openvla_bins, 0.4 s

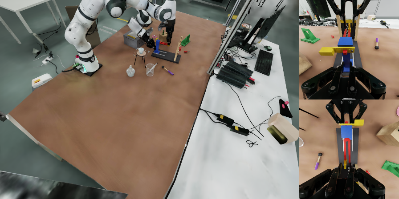R 191 -545 1283, 8 62 78, 34 -76 56, 30. L 58 -538 1384, 72 59 37, -34 75 -56, 22. Camera 876, 7 -58 -81

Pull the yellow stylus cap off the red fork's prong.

127 128 128 128 128 128 86 128 128 128 128 128 128 0
